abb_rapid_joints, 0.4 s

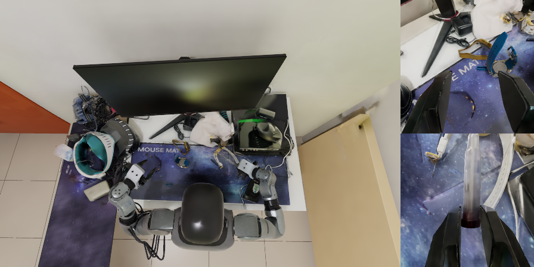R joints -8 -44 -3 -22 0 31 65, 239 -170 52, 36 56 -75, 89 -45 9, 15. L joints 2 43 64 -52 -18 72 -82, 197 233 199, 73 -48 -48, -59 -80 -9, 45. Camera 76 24 1013, 32 1 -95, 6 -100 1
T_ROB_R: MoveAbsJ [-7.9,-44.2,-3.0,-21.9,0.2,31.0,65.3], vmax, fine, tool0;
T_ROB_R: g_MoveTo 15.4;
T_ROB_L: MoveAbsJ [2.4,42.7,64.4,-51.5,-17.7,71.7,-81.8], vmax, fine, tool0;
T_ROB_L: g_MoveTo 44.7;

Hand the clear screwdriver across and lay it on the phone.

T_ROB_R: MoveAbsJ [-16.0,-44.8,13.8,-37.9,-14.7,29.6,57.9], vmax, fine, tool0;
T_ROB_R: g_MoveTo 0.0;
T_ROB_L: MoveAbsJ [-18.9,53.4,25.5,-37.4,-27.1,55.8,-71.2], vmax, fine, tool0;
T_ROB_L: g_MoveTo 43.9;
